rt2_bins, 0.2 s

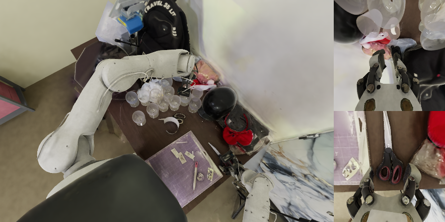R 474 -225 15, 8 50 -86, 99 -16 0, 85. L 626 275 171, 31 -1 -95, -49 85 -17, 21. Camera 206 0 997, 22 24 -95, 74 -67 0

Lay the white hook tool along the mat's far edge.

0 123 132 139 128 128 122 77 128 128 128 128 128 128 208
